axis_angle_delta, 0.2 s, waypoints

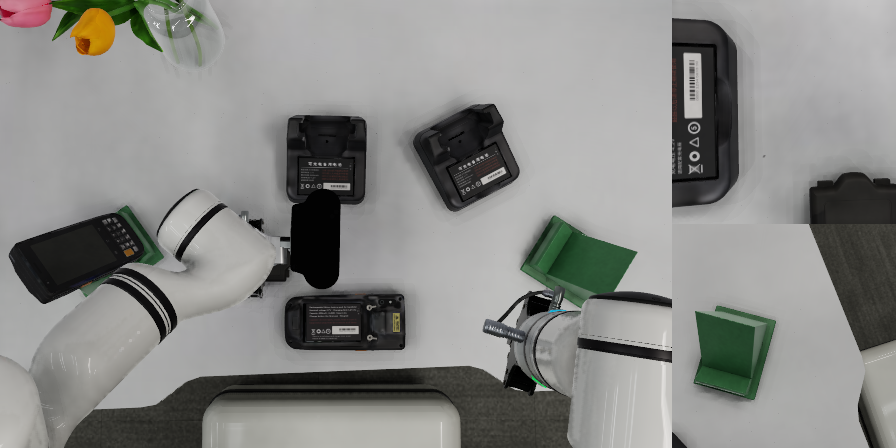R 245 -184 198, -3 -8 -100, -95 31 0, 0. L 343 91 16, 0 -1 -100, -100 3 0, 55. Camera 296 -4 878, 10 -1 -99, -3 -100 0

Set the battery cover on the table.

right position: 0.0 0.0 0.0
left position: 0.0 -0.1 -0.3; rotation: -0.96 0.08 0.28 0.2; gripper: 1.4
